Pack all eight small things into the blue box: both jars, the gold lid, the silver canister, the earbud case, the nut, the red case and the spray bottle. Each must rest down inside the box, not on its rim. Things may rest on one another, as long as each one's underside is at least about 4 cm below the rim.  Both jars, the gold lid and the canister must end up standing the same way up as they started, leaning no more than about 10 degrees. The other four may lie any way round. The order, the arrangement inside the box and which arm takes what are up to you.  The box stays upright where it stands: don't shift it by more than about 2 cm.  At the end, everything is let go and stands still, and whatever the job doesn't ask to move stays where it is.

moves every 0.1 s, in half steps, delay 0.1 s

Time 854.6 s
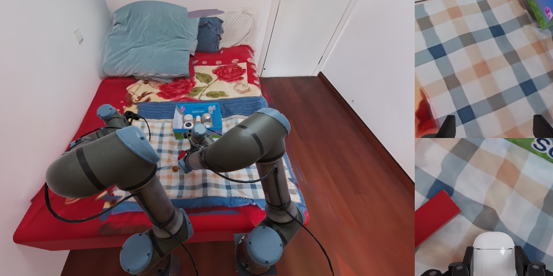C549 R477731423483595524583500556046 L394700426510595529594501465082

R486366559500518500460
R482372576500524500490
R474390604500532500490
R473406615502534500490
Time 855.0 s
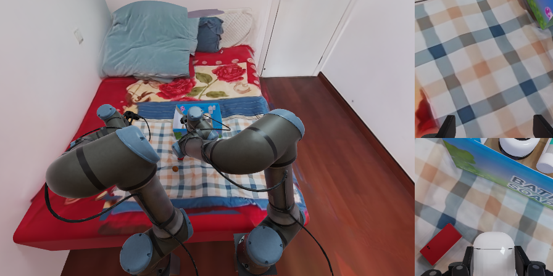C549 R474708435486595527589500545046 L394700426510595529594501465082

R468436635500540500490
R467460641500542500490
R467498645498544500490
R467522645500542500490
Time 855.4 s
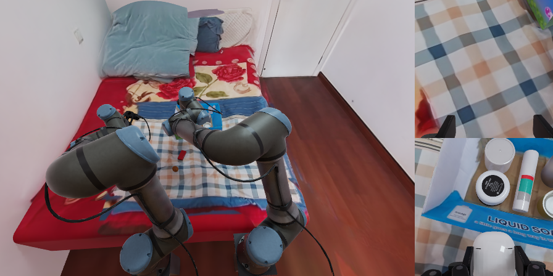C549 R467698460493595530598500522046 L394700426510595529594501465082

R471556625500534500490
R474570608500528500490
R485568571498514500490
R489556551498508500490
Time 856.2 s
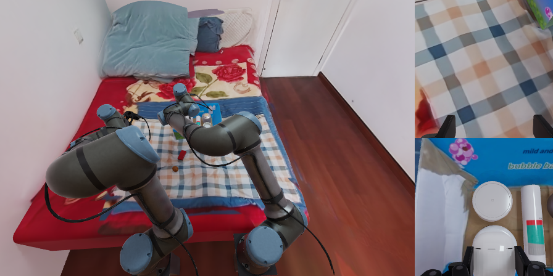C549 R462712483499595530600500503046 L394700426510595529594501465082

R502504500
R502504500
R502504500
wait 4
R500524500
R500548500
R500560500
R500554500
R500536500
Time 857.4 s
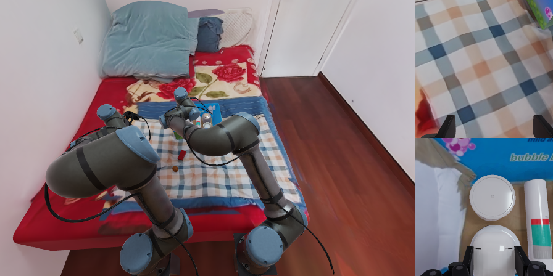C549 R462721483499595530600500503046 L394700426510595529594501465082

R500522500
R500508500500500500514
R500504500500500500508
R500476500500500500508
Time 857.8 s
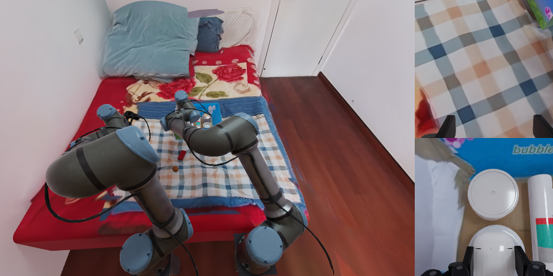C549 R462724483499595530600500503052 L394700426510595529594501465082

R500452500
R497412477502502500500
R494386457502506500500
R488402406502512500500
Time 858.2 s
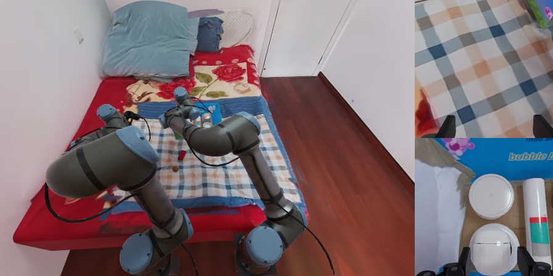C549 R462712480499595530600500501053 L394700426510595529594501465082

R484434373500518500500
R482474344502522500500
R480488342502522500500
R480508342502522500500
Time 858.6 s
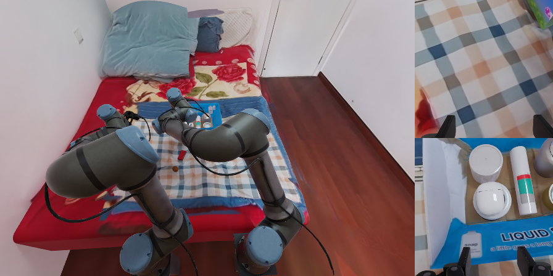C549 R459706455504595530599500489053 L394700426510595529594501465082

R480514344500522500500
R481520356500520500500
R481520364502518500500
R487516399502514502500
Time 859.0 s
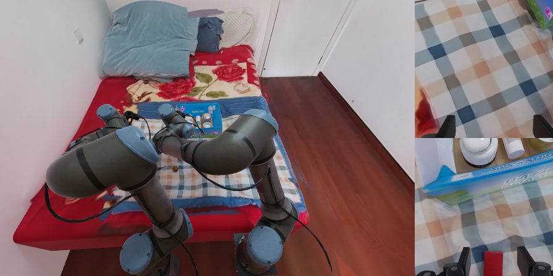C549 R456710428508595529597499476053 L394700426510595529594501465082

R490510424502510502500
R494502467
R494498483
R498494502
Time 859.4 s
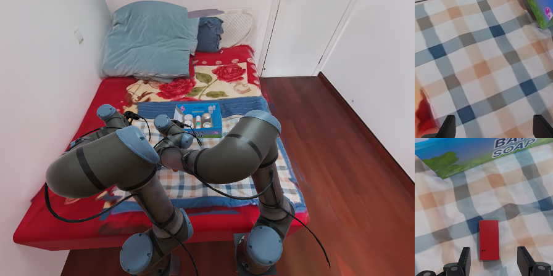C549 R455712419508595529596500472053 L394700426510595529594501465082

R498494502
R498496502
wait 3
R501526504
R501554506
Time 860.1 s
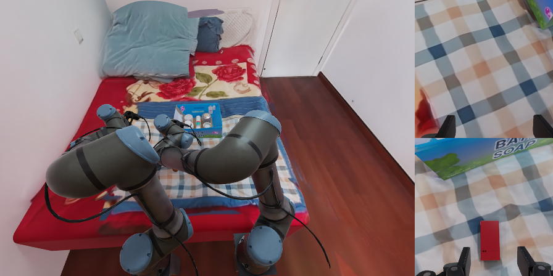C549 R455711419508595529596501472053 L394700426510595529594501465082

R505592511
R508610513
R509602509
R506584503
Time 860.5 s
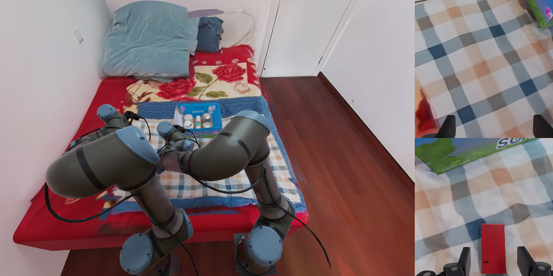C549 R455726421508595530596501472053 L394700426510595529594501465082

R502554498
R502542498
R504526499
R504522497
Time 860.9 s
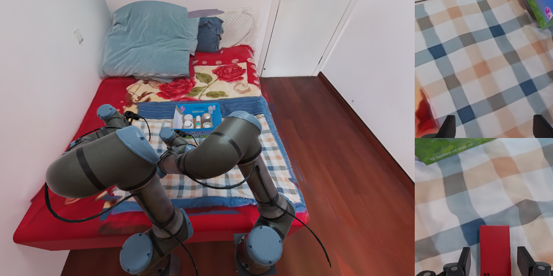C549 R455735421508595530596501472053 L394700426510595529594501465082

R504514499498500498460
R504512499498500498460
R504490499498500498460
R504468499500500500465
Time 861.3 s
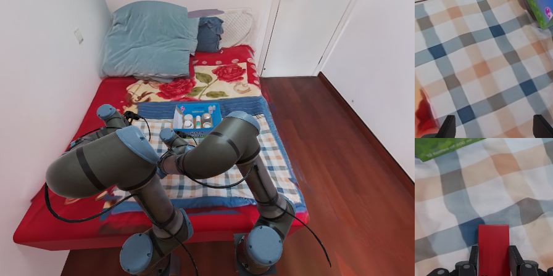C549 R455736421508595529596500472035 L394700426510595529594501465082

R516424516500498500465
R526394536500494500465
R546378565500490500490
R555384576500488500490
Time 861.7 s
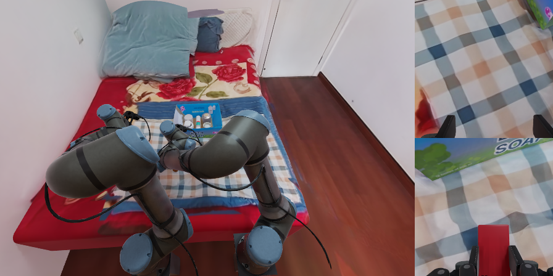C549 R459720426507595530597500475035 L394700426510595529594501465082

R567396591500486500490 L529500482500482500474
R570404596498486500490 L557500463500466500474
R577422607498484500490 L599506438500440500476
R580432611500482500490 L616510429500430500494
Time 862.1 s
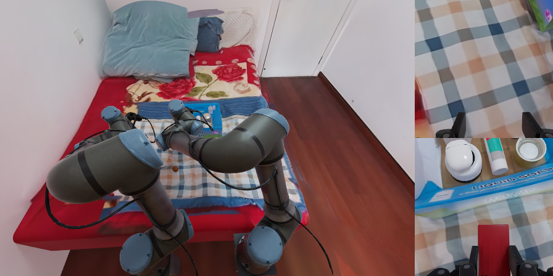C549 R471701444504595530599500484035 L402700421505595530598501483056

R585462618500480500490 L632518418500420500500
R589484621498480500490 L630522418502422500500
R587524620498482500490 L630526416502422500500
R584548616498482498490 L630526416500422500500
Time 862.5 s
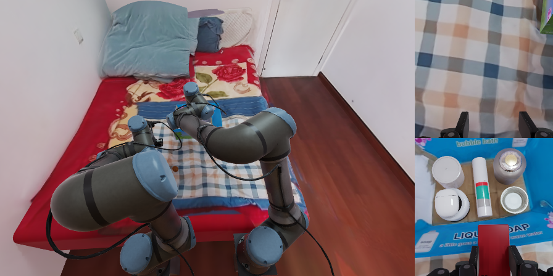C549 R486696466501595530600501496035 L425704406489595530595501532056

R570578598500486498490 L623522421500428500500
R560586582498490500490 L614518428500432500500
R540580552 L584512444500450500500
R528564536 L562508460500462500500
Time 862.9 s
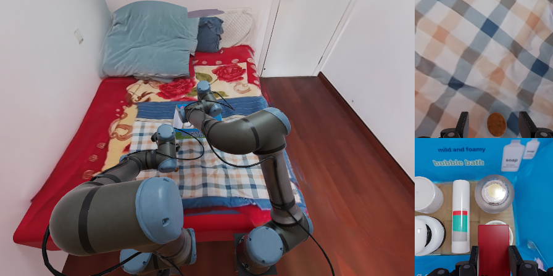C549 R497709481499595530600500503035 L446707393478595523573500569056

R512536514 L529504480500484500500
R507520507 L515502490500492500500
R502506500
R502506500
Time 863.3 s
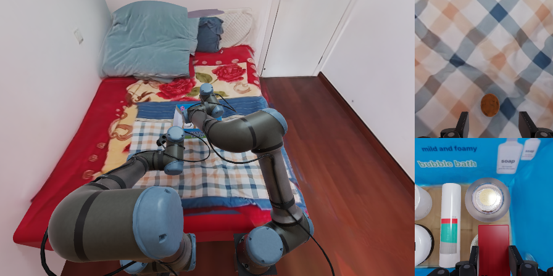C549 R498713483499595530600500503035 L450708390476595521567501574056

R502504500
hold
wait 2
R500524498 L497528504
R500546500 L495556505500502500500
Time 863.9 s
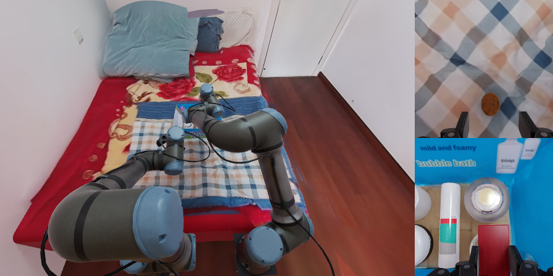C549 R499714483499595530600500503035 L450708390476595521567501574056

R500560500 L491592507500504500500
R500554500 L489606509500506500500
R500536500 L491598505
R500522500 L496578501
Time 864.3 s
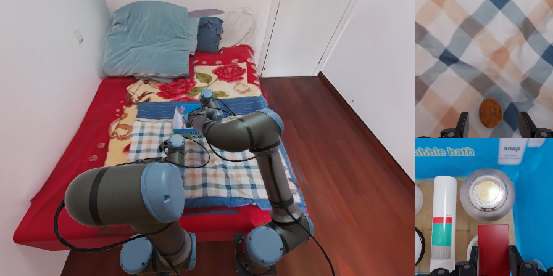C549 R499724483499595530600500503035 L448726392477595522569500572056

R500508500500500500514 L498550498
R500504500502500500508 L498536498
R500480498500500500508 L498522498
R500456498 L500516500
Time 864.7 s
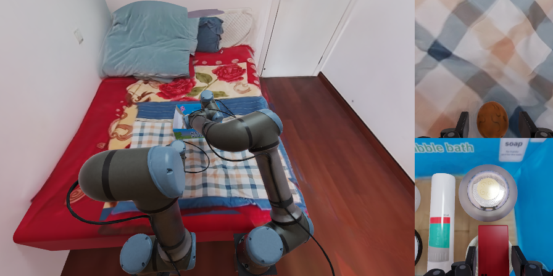C549 R499725483499595530600500503044 L448733392477595522569500572056

R511408481500496500500 L500510500498500500460
R519380464502492500500 L500506500498500500460
R542386423502484500540 L500480500500500500460
R558414397500480500540 L500458502500500500463
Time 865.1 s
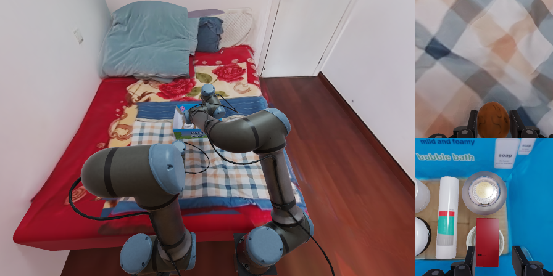C549 R501710479498595530600500507044 L448734392477595521569501572035

R573448370500476500540 L504418535500506500467
R574462368502474500529 L508396566500514500467
R576480363502472500516 L512390608502524500467
R576488363502472500500 L514404625500528500490
